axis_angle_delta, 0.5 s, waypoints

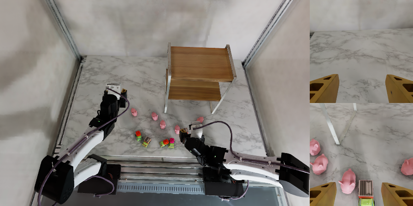R 200 -128 104, 84 23 -49, 22 -97 -8, 49. L 356 236 216, 95 1 -30, -1 -100 -4, 49. Camera -127 47 978, 48 0 -88, 3 -100 2

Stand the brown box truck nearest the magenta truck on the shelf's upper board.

right position: -1.0 -0.9 -1.4; rotation: -0.92 0.01 -0.39 4.9; gripper: 5.0
left position: -2.0 11.4 -0.5; rotation: -0.48 0.69 -0.55 5.3; gripper: 5.0
